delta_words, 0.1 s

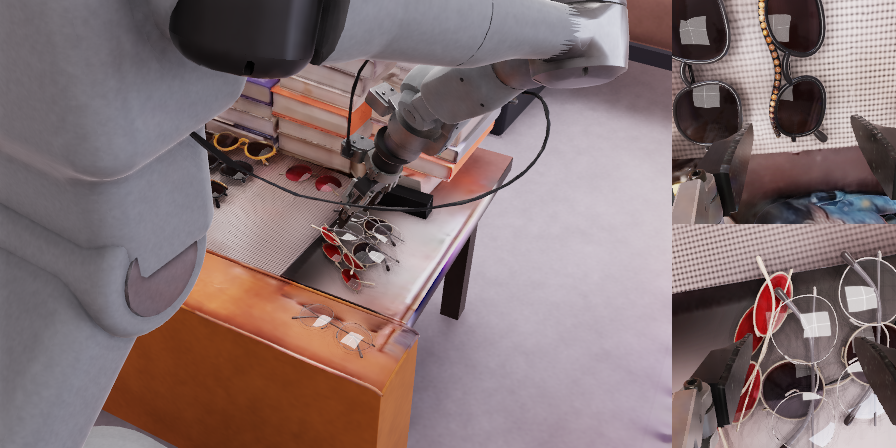R 35 800 1010, -32 92 21, 64 5 76, 64. L -285 791 1180, -1 100 0, -49 0 -87, 59. Camera 864, 0 63 78, 100 -1 0

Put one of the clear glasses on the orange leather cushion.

R left 3 down 21 away 5 tipaway 0 open 1 L right 1 up 18 tipaway 0 open 1
